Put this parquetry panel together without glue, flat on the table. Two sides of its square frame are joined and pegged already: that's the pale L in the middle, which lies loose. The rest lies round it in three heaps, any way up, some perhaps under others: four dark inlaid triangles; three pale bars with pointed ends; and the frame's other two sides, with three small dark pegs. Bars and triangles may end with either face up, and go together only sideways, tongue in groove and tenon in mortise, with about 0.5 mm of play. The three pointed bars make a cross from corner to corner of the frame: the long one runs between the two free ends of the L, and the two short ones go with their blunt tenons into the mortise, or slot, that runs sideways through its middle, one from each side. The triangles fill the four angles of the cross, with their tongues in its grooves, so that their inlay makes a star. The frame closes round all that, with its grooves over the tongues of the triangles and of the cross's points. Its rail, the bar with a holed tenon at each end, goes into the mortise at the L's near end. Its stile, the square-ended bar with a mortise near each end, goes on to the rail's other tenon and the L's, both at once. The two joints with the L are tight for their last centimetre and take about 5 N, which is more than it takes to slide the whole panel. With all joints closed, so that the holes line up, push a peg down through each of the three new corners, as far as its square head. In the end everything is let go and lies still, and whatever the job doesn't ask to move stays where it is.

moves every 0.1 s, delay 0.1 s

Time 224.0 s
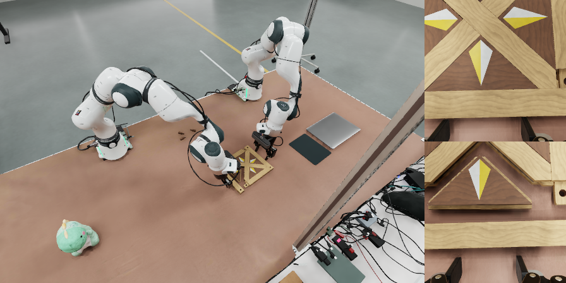C547 R519768421520597514562499422049e420636453 L574771468481597485439500579080e599625558

R526484472501501501460
R531492468501501501461
R535499466501501502471
R536504467501501502485
R537506468
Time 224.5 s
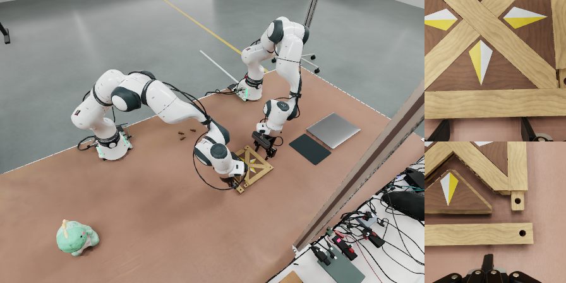C547 R528762410520597515562499422001e422641450 L574771468481597485439500579080e599625558

R536506471
R533505475
R529504479
R522504487
R516509492
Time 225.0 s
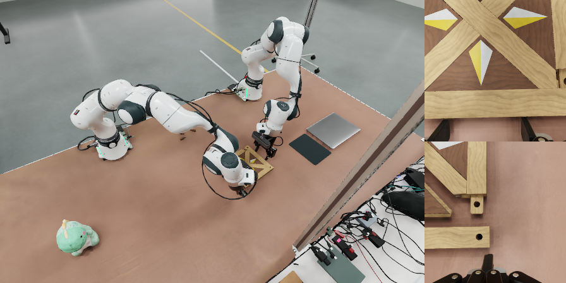C547 R537762400520597515562499422001e426652445 L574771468481597485439500579080e599625558

R512513495
R509514497
R508514498
R507511498
R505510500
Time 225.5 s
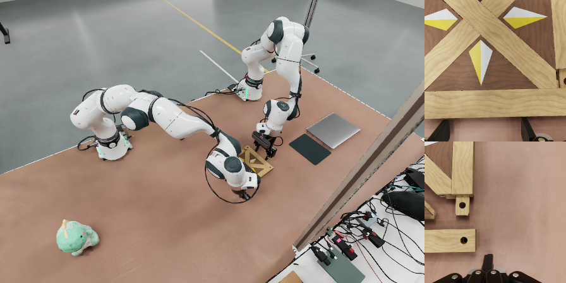C547 R539766398520597515562499422001e427658443 L574771468481597485439500579080e599625558

R503509501
R502510502
R502508502
R503506502
R503504502
